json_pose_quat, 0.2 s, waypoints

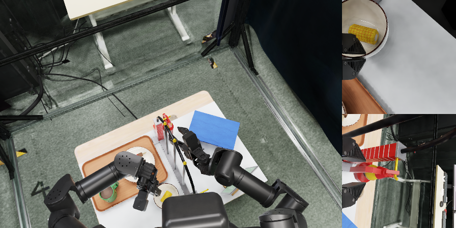R 497 -10 169, 75 41 -51, 48 -88 0, 40. L 258 113 53, -7 -15 -99, 42 89 -16, 8. Camera 17 39 1359, 44 -3 -90, -11 -99 -2
{"right": {"position": [0.497, -0.010, 0.169], "rotation": [0.121, -0.842, -0.216, -0.479], "gripper": 0.040}, "left": {"position": [0.258, 0.113, 0.053], "rotation": [0.018, -0.215, -0.973, 0.079], "gripper": 0.008}}

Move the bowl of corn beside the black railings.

{"left": {"position": [0.257, 0.114, 0.053], "rotation": [0.019, -0.215, -0.973, 0.079], "gripper": 0.028}}
